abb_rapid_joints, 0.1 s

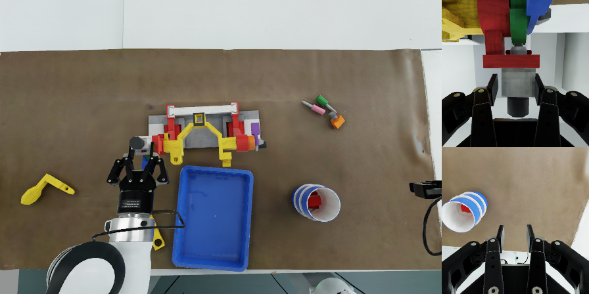R joints -5 -23 -2 -121 -1 97 -10, 430 -455 307, -1 0 -100, 9 -100 0, 36. L joints -41 -23 7 -146 117 146 52, 530 195 276, 96 1 -27, -1 100 0, 48. Camera 459 2 858, 12 0 -99, -1 -100 0
T_ROB_R: MoveAbsJ [-4.5,-23.3,-2.3,-120.7,-1.1,97.2,-9.7], vmax, fine, tool0;
T_ROB_R: g_MoveTo 35.7;
T_ROB_L: MoveAbsJ [-40.7,-23.3,7.1,-145.9,117.2,145.9,52.0], vmax, fine, tool0;
T_ROB_L: g_MoveTo 48.1;

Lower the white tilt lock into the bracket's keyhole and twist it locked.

T_ROB_R: g_MoveTo 36.0;
T_ROB_L: MoveAbsJ [-40.8,-29.8,4.8,-151.0,112.7,144.0,55.0], vmax, fine, tool0;
T_ROB_L: g_MoveTo 48.4;
